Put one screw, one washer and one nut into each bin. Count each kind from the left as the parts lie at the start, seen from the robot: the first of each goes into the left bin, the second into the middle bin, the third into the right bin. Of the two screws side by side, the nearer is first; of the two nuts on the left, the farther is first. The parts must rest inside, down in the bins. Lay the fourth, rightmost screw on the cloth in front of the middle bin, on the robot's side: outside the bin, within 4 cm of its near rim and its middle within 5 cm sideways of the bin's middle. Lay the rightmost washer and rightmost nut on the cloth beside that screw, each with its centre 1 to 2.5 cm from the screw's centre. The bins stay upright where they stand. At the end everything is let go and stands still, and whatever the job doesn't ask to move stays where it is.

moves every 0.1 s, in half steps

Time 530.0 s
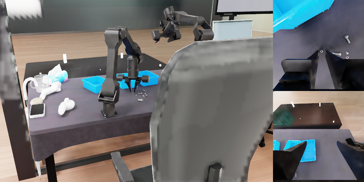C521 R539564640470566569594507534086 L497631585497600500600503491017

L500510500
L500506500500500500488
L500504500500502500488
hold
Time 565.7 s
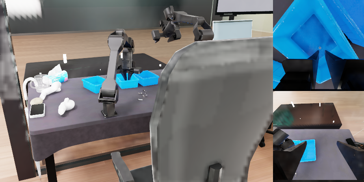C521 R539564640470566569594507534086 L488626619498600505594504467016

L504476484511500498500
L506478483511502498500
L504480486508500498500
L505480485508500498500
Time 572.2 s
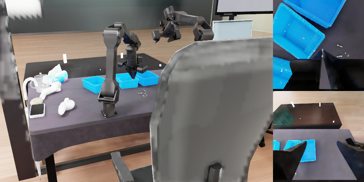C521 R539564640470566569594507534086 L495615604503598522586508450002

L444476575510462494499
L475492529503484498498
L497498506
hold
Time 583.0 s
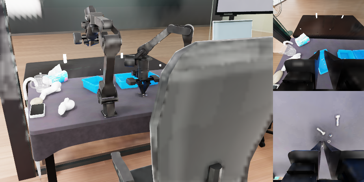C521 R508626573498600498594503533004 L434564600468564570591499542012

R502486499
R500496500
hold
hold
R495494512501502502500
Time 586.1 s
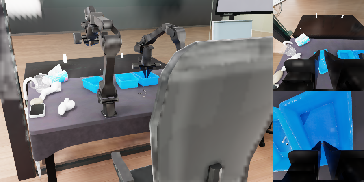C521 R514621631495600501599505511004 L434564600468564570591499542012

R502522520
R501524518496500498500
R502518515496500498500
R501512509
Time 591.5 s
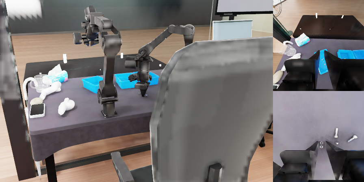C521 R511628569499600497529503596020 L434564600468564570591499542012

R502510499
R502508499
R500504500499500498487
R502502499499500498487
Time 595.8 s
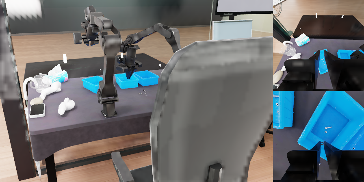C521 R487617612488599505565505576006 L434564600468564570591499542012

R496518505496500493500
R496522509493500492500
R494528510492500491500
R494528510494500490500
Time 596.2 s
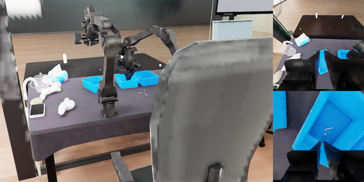C521 R487621614493600501566504575006 L434564600468564570591499542012

R493528509494500490500
R493528509494500490500
R497518506496498493500
R500508504
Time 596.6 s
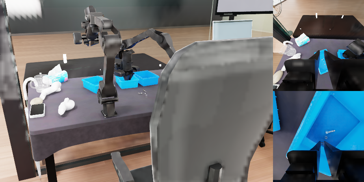C521 R486626615499600497566503575006 L434564600468564570591499542012

R498504501
R500504500500500500514
R500502500500500500514
R502490496502500503510
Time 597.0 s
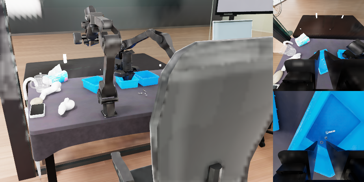C521 R486626615499600497566503575023 L434564600468564570591499542012

R503478494505500509500
R506474490506500510500
R503474489506500510500
R503472489506500510500
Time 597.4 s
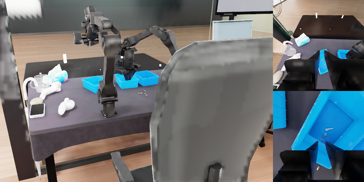C521 R487621614492600502565504576020 L434564600468564570591499542012

R503472489506500510500
R502480492504500507500
R502482492504500507500
R504476491505500509500
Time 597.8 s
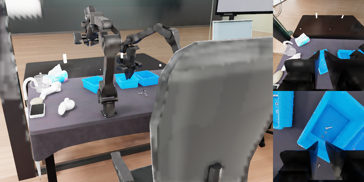C521 R487616612486599505565505576020 L434564600468564570591499542012

R504474491506500510500
R503474489505500509500
R503472489506500510500
R505472488506500510500
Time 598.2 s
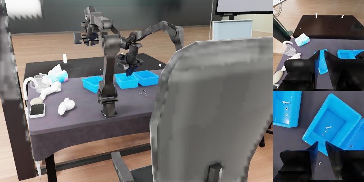C521 R488610610479597510565506576020 L434564600468564570591499542012

R503482494504500507500
R501494497
hold
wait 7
R504504486499496498500
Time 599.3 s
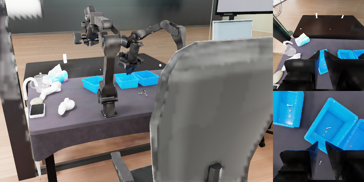C521 R488609609477597511564507576020 L434564600468564570591499542012

R514518450496488493500
R532532405495476487500
R550544373493466481500
R572554362491460477500
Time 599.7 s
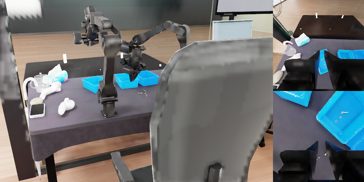C521 R496615590485599503551505586020 L434564600468564570591499542012

R588556367491460477500
R593552387494464478500
R580542416497470483500
R555526451498482489500
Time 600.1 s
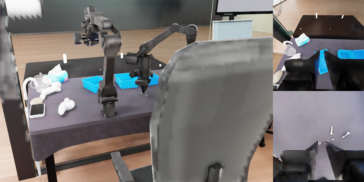C521 R512623570498600497532503595020 L434564600468564570591499542012

R524510481500492496500
R503500498
hold
hold
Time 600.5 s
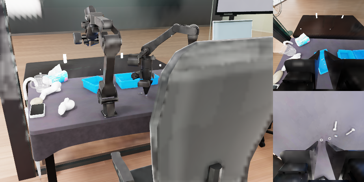C521 R515624568500600497528503596020 L434564600468564570591499542012

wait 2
R500506500
R500514500
R498516501
R500516500
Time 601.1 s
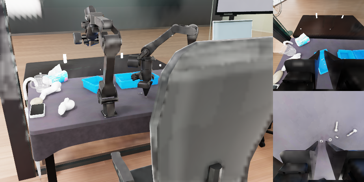C521 R515626568499600497528503596020 L434564600468564570591499542012

R500514500
R501512502
R500510500
R500510500
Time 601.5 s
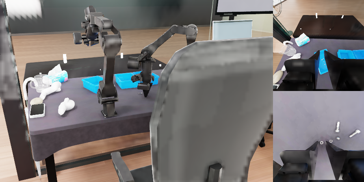C521 R515628568499600497528503596020 L434564600468564570591499542012

R501506502
R502502499500500500487
R502500499500500500487
hold
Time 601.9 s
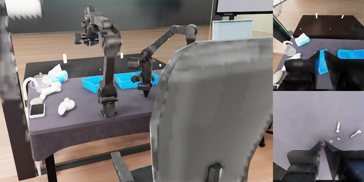C521 R515629568499600497528503596006 L434564600468564570591499542012

hold
R502488499
R500476500
R498472501500502500507
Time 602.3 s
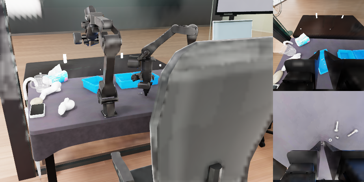C521 R515627568499600497528503596006 L434564600468564570591499542012

R498484501
R498494501
hold
hold
R494496510499504503500
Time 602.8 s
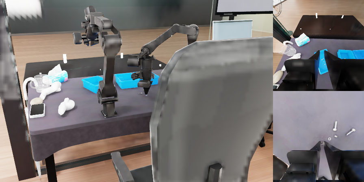C521 R515625569500600497529503596007 L434564600468564570591499542012

R487486540500516504500
R480470579501530506500
R479458617502544508500
R492450644503552510500
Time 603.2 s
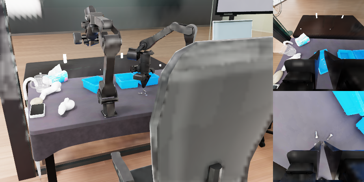C521 R511620582496600499546503589007 L434564600468564570591499542012

R514448661505556509500
R532448660507554508500
R546454645507550508500
R547464611506540506500
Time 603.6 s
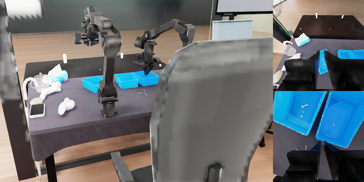C521 R516610616490599506577504563007 L434564600468564570591499542012

R533478569504524502500
R514490527501510502500
R503498505
hold
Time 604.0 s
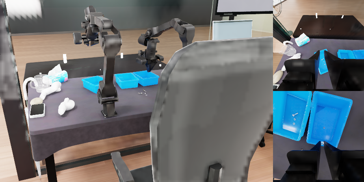C521 R519608622490599508582504558007 L434564600468564570591499542012

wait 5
R499510505499500498500
R499522510498500497500
R496526514495500496500
R496526514495500496500
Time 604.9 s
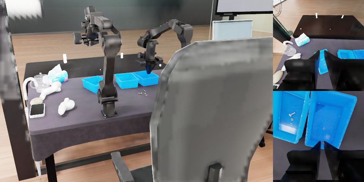C521 R519612624492600505582504557007 L434564600468564570591499542012

R496528514495498496500
R496528514
R497522511498500497500
R496520509496500498500
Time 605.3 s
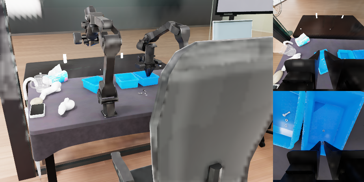C521 R518616626494600503582503557007 L434564600468564570591499542012

R495524512496500498500
R498528513495500496500
R497528511495500496500
R495526512496500498500
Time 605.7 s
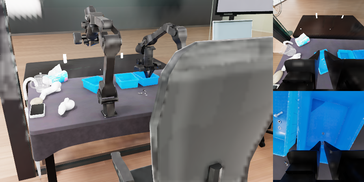C521 R518622628497600499582503557007 L434564600468564570591499542012

R496526514496500498500
R496522514
R498512508
R499506503
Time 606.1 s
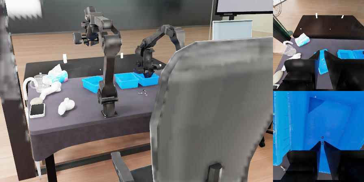C521 R518626630498600498582503557007 L434564600468564570591499542012

R501502502499500498514
R500502500499500498510
R499490494501500502506
R497482488502500503495
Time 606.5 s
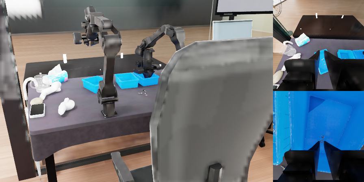C521 R518625629498600498582503557014 L434564600468564570591499542012

R495474484504500502500
R497474483504500502500
R497474483504500502500
R497474483504500502500
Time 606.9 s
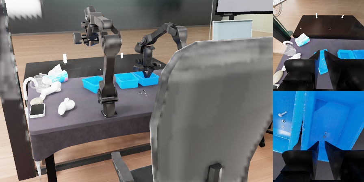C521 R517621626496600500582503558016 L434564600468564570591499542012

R495476484502500503500
R496478486504500502500
R497476488505500504500
R496476486
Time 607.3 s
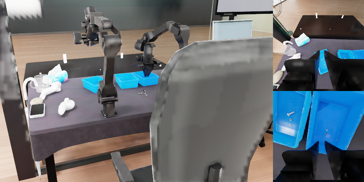C521 R516616623494600503582503558016 L434564600468564570591499542012

R495476484502500503500
R497474483503500505500
R496474486505500504500
R496474486505500504500
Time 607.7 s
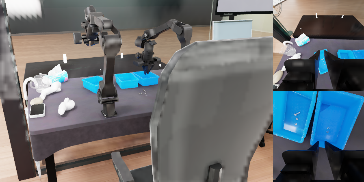C521 R515610620491599505582504558016 L434564600468564570591499542012

R497474483
R496476486502500503500
R498488492
R499496498
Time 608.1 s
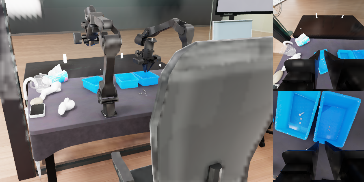C521 R515607618490599507581505558016 L434564600468564570591499542012

hold
hold
R491508484499492498500
R469528444498470497500
R449556391495444491500
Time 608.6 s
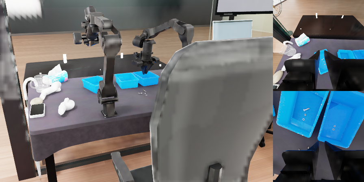C521 R511610610491599504574504567016 L434564600468564570591499542012

R449572354494428485500
R466574344494426485500
R487562364495434487500
R499540412498456492500
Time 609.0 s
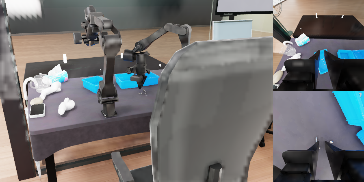C521 R507623582499600497535503594016 L434564600468564570591499542012

R500516465498482497500
R499502494
hold
hold
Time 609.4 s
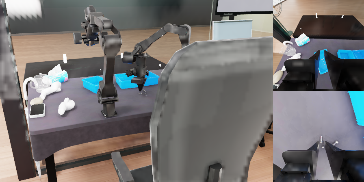C521 R507624580500600497531503595016 L434564600468564570591499542012

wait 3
R497506499500498500500
R497512502
R497516502
R496514500500498500500
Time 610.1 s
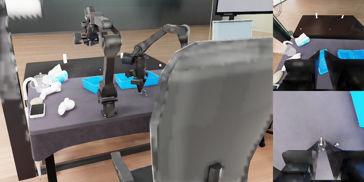C521 R506626580500600497531503595016 L434564600468564570591499542012

R496512500
R498512501
R497510499
R500508500
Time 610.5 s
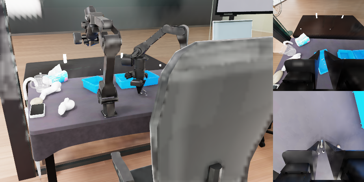C521 R505628580499600497530503595016 L434564600468564570591499542012

R501506502
R502506499499498498484
R500502500500498500484
hold
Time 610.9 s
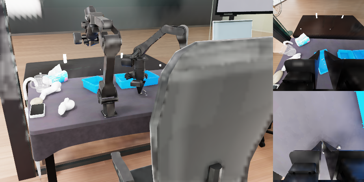C521 R505628580500600497529503596002 L434564600468564570591499542012

hold
R501488497
R502478499
R498476501
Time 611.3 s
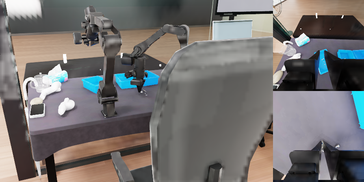C521 R506626580500600497529503596002 L434564600468564570591499542012

R500488500
R498496501
hold
hold
R500494512501508502499
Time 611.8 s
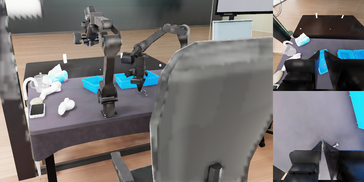C521 R506625580500600497529503596002 L434564599468564570591499542012

R504480542502526503499
R510460580504550507499
R521442611503570510499
R538432624503582512499
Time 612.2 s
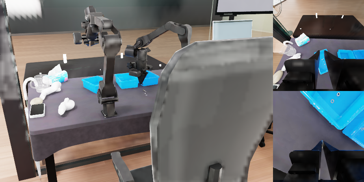C521 R507618594495600499556503583002 L434564599468564570591499542012

R553428625505584513499
R563434611504578511499
R558446587503562510499
R540464553503540505499
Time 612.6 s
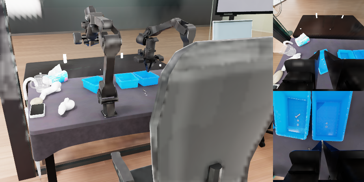C521 R517605617490599507590506542002 L434564599468564570591499542012

R515484521501516502499
R502496503
hold
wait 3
R498510508
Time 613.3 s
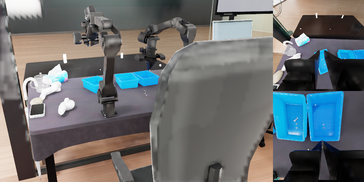C521 R519604619490599508593507536002 L434564599468564570591499542012

R497518515499500498499
R493522520498500497499
R493520520
R494520522497500499499
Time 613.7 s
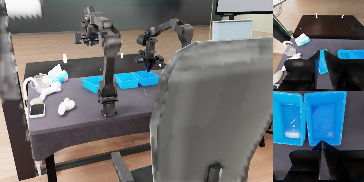C521 R518608623491599506593506536002 L434564599468564570591499542012

R493520520496498498499
R492516518
R492516518499500498499
R493520520499500498499
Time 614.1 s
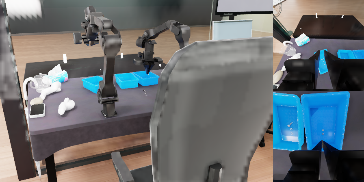C521 R516612626493600504593505536002 L434564599468564570591499542012

R493522520498500497499
R493520520
R492518521497500499499
R493520520496500498499
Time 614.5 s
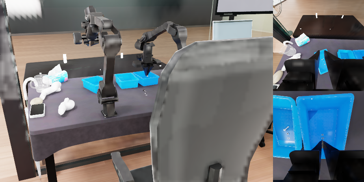C521 R515616630494600503593504536002 L434564599468564570591499542012

R495516519
R495516519
R493518520497500499499
R492522521
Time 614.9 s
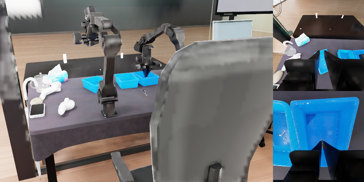C521 R514620634496600501593504536002 L434564599468564570591499542012

R492520518496500498499
R493520520
R493520520498500497499
R494518517
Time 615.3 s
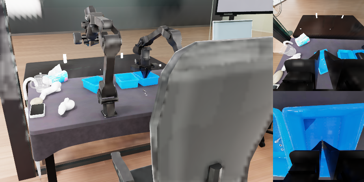C521 R513625638498600498593503535002 L434564599468564570591499542012

R494510510
R498504504
R499502503500500500515
R498500501500498500515
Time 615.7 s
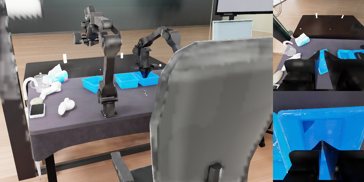C521 R513626639498600498593502536011 L434564599468564570591499542012

R502492492501498502513
R506484483504500502500
R507480477
R506480478504500502500
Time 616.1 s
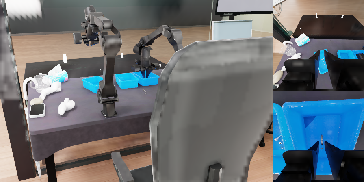C521 R514623635497600499593503536015 L434564600468564570591499542012

R506480478
R507482477502500503500
R506486483
R504486484504500502500
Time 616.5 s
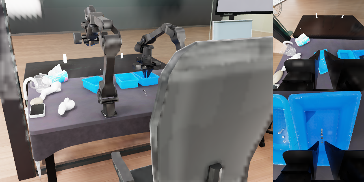C521 R515620632496600501593504536015 L434564600468564570591499542012

R505484481
R506480478504500502500
R507480477504500502500
R507480477504500502500
